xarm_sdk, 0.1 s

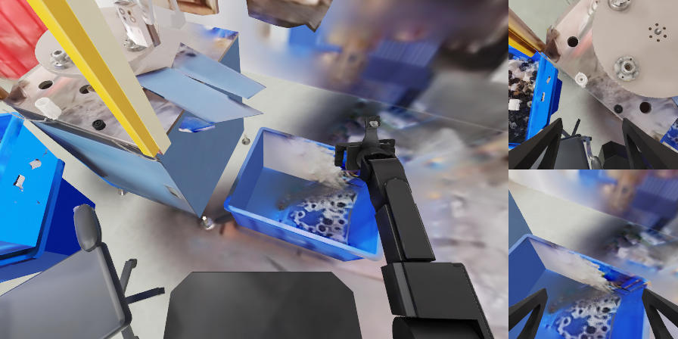R 602 -268 566, 83 -7 -55, 0 -99 12, 99. L 606 520 885, 46 16 -87, 34 -94 0, 63. Base. Camera 218 23 1093, 50 0 -87, 0 -100 0
right.set_servo_cartesian([601.9, -268.0, 565.9, 167.3, -55.4, 10.4])
right.set_gripper_position(844)
left.set_servo_cartesian([606.3, 520.2, 885.1, 179.8, -29.4, 20.0])
left.set_gripper_position(531)
base.move(0.0, 0.0, 0.0)

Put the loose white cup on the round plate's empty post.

left.set_servo_cartesian([610.3, 524.3, 867.5, 180.6, -31.4, 19.3])
left.set_gripper_position(527)
base.move(-0.1, -0.1, 0.0)
